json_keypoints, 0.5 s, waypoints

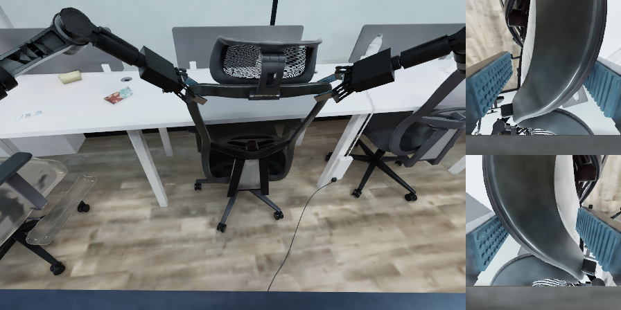R 770 -303 251, 46 64 -62, -89 29 -35, 62. L 741 109 245, 42 -63 -66, 91 33 26, 62. Base. Camera 110 1 579, 71 -1 -70, 0 -100 2
{"right": {"points": [715.2, -379.9, 324.4, 806.5, -314.9, 265.0, 733.4, -290.7, 236.0]}, "left": {"points": [690.6, 184.5, 324.3, 777.8, 122.5, 256.1, 703.4, 95.4, 234.9]}, "base": [0.0, 0.0, 0.000]}

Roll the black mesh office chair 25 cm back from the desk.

{"right": {"points": [717.3, -377.0, 321.4, 808.7, -312.0, 262.0, 735.7, -287.8, 233.0]}, "left": {"points": [692.5, 181.6, 321.1, 779.8, 119.7, 253.0, 705.3, 92.6, 231.7]}}
